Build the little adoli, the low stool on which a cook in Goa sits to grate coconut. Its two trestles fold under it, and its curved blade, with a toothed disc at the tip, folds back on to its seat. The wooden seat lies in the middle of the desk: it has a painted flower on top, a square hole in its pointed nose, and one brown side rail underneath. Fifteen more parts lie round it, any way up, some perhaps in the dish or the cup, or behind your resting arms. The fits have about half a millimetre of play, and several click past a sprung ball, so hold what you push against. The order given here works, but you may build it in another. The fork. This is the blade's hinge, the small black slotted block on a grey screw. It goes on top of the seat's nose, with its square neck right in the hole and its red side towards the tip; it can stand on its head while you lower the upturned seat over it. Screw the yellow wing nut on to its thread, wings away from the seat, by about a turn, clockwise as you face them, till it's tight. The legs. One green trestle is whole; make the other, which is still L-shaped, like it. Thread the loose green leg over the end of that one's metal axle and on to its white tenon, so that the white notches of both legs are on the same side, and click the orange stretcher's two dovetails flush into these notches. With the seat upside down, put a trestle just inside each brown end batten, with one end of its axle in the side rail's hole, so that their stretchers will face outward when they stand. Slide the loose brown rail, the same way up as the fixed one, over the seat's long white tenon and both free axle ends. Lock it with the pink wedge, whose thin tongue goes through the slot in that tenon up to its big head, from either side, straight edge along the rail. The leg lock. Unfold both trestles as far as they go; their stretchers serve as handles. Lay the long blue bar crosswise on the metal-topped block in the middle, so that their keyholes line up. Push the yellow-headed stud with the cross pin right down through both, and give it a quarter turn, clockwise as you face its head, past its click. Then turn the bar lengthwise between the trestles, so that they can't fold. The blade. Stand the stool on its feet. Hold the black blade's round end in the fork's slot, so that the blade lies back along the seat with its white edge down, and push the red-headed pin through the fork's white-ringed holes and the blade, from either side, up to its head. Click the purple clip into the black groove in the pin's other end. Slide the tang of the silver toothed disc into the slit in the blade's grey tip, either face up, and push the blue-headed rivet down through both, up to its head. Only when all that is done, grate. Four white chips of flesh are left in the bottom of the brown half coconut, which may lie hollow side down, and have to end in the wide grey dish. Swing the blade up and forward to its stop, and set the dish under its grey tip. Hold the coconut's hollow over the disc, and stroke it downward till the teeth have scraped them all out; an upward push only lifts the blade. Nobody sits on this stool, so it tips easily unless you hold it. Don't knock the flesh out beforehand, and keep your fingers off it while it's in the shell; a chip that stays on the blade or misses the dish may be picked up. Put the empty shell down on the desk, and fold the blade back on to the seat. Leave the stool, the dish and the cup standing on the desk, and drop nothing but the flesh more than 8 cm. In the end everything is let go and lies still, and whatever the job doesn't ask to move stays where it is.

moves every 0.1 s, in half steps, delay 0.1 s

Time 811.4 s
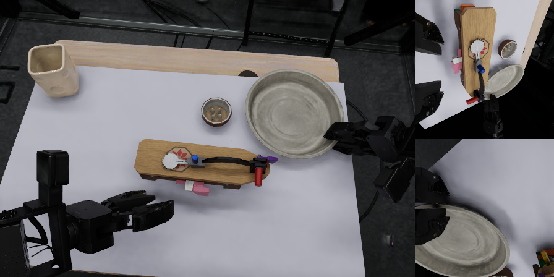C566 R574679330450579536435438545007e626606232 L481651286568559542573442464043e379606201

R496498498
R496498498
hold
hold
